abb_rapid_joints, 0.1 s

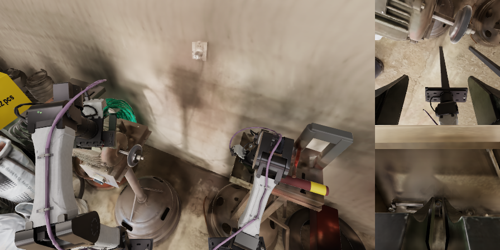R joints -23 132 85 -48 -12 -87, 354 -361 931, 0 22 -97, 89 -44 -10, 11. L joints 12 84 109 -87 6 10, 269 256 1309, 47 -1 -88, 0 -100 1, 87. Camera -92 -43 1823, 65 1 -76, -1 -100 -2
T_ROB_R: MoveAbsJ [-23.1,132.3,84.8,-47.5,-11.9,-87.1], vmax, fine, tool0;
T_ROB_R: g_MoveTo 10.7;
T_ROB_L: MoveAbsJ [11.8,84.3,109.1,-87.3,5.7,10.2], vmax, fine, tool0;
T_ROB_L: g_MoveTo 87.0;

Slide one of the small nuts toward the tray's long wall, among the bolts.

T_ROB_R: MoveAbsJ [-23.1,131.7,84.5,-47.2,-12.1,-87.1], vmax, fine, tool0;
T_ROB_R: g_MoveTo 5.3;
